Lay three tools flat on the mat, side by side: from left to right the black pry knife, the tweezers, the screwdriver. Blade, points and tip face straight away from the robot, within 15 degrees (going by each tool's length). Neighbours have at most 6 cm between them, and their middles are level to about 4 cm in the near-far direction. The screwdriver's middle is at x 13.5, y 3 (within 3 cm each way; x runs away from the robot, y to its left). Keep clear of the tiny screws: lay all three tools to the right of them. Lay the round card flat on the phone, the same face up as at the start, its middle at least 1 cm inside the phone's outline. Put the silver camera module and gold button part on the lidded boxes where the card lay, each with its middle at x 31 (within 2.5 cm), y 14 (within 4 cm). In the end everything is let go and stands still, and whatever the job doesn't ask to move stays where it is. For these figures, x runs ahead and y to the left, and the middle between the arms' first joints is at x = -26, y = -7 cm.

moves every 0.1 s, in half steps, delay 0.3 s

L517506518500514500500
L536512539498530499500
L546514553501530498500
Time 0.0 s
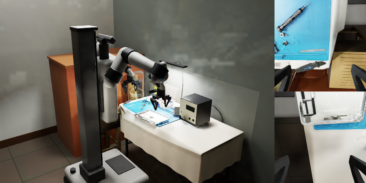C520 R540675644501600499582499558089e529588569 L487674719502600503419504441089e410587730

L548512553501524498500
L547516549498524499500
L528512530500514500500
L527514528500512500500
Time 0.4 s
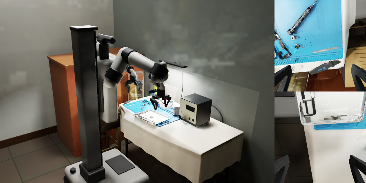C520 R540675644501600499582499558089e529588569 L494676727504600502410505456089e412588730

L539516536498518499500
L547518555500520500500
L529514533500514500500
L531516527498516499500
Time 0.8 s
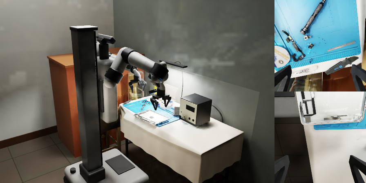C520 R540675644501600499582499558089e529588569 L502678735505600502405505468089e417592732

L540518538498522499500
L547520555500520500500
L531516529500514500500
L531522523498514499500
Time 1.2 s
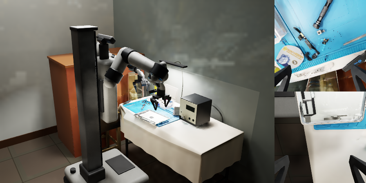C520 R540675644501600499582499558089e529588569 L510681743506600501402506481089e423596733

L541528534498520499500
L546530546500520500500
L531522521498516499500
L528530511498516499500
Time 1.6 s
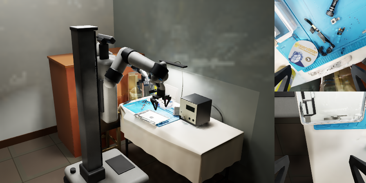C520 R540675644501600499582499558089e529588569 L518684752507600500400507494089e431602733

L526536517500518500500
L522538518498514499500
L523530507498514499500
L519524506498510499500
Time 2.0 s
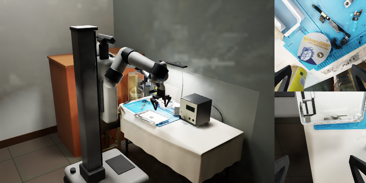C520 R540675644501600499582499558089e529588569 L525689759507600500400507506089e441609731

L515522501499512497500
L507522498499512497500
L501522498498510499500
L500516500498508499500
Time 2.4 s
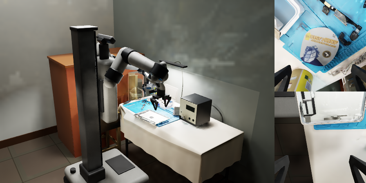C520 R540675644501600499582499558089e529588569 L529694762507600499401507516089e450613728

L503514499498508499500
L503514499500508500500
L501516496498508499500
L501514496498506499500
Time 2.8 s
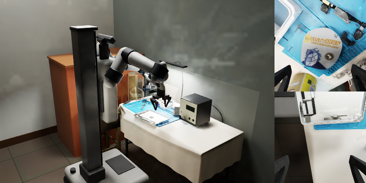C520 R540675644501600499582499558089e529588569 L530697762508600499403508523089e454614726

L497512497
L499508496
L498504499
L497504497
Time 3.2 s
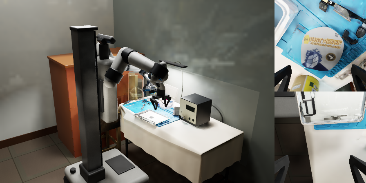C520 R540675644501600499582499558089e529588569 L530699762508600499404508527089e458615725

L496504499
L496504501
L497502501
L497502501
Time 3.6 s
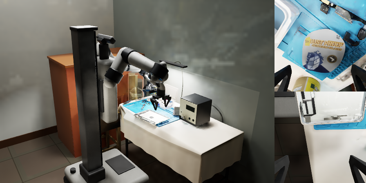C520 R540675644501600499582499558089e529588569 L530699762508600498404508527089e458615724

L497502503
L497502503
L497502501
L496504501
L497502501
L497502501
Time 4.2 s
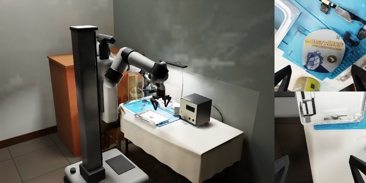C520 R540675644501600499582499558089e529588569 L530699762508600498404508527089e458615724

L497502501
L496502501
L496502501
L497504501
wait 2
L498502499
L496502499
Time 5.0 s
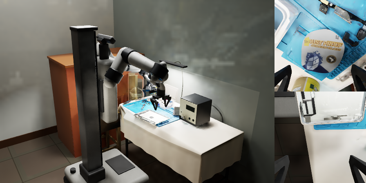C520 R540675644501600499582499558089e529588569 L530699762508600498404508527089e458615724

L496502499
L498508499
L500510500
L500512500501498498500
L499512496498496499500
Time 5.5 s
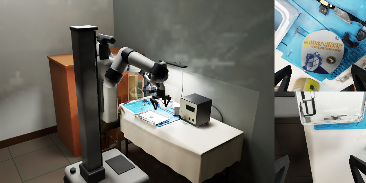C520 R540675644501600499582499558089e529588569 L530699762508600498404508527089e458616724

L499512497
L500510500
L499512502500496500500
L501514498
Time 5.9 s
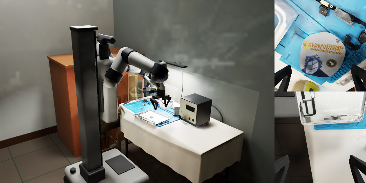C520 R540675644501600499582499558089e529588569 L530701761508600498404509527089e458617724

L500514500
L500514500
L499514497
L499514496
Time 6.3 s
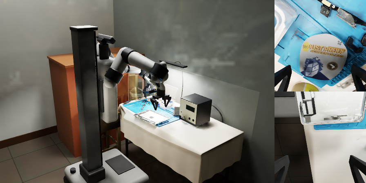C520 R540675644501600499582499558089e529588569 L530703761509600498404509525089e459618723

L499512497
L497512497
L499510496
L499510497
